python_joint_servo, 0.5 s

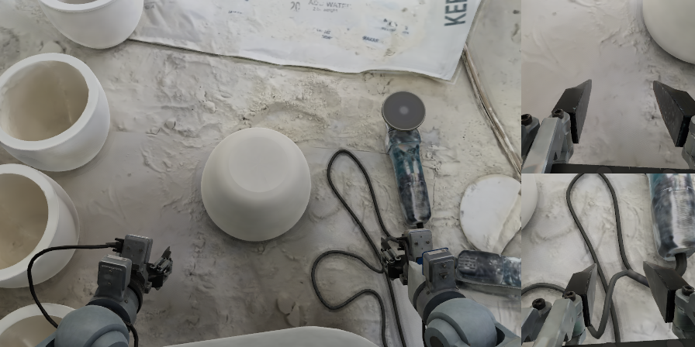R joints -94 41 6 102 50 -6 23, 308 -312 103, 65 3 -76, 2 -100 -2, 41. L joints 71 -43 18 -111 -51 23 -34, 346 141 148, 59 -19 -78, -32 -95 -1, 52. Camera 94 -23 1201, 33 -5 -94, -14 -99 0
right.servo_j([-1.640, 0.721, 0.108, 1.783, 0.874, -0.113, 0.400])
right.gripper.move(0.041)
left.servo_j([1.235, -0.751, 0.312, -1.933, -0.889, 0.401, -0.597])
left.gripper.move(0.052)

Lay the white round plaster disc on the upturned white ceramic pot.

right.servo_j([-1.767, 0.610, 0.278, 1.832, 1.102, -0.176, 0.435])
left.servo_j([1.199, -0.593, 0.220, -2.091, -1.132, 0.568, -0.645])
left.gripper.move(0.056)
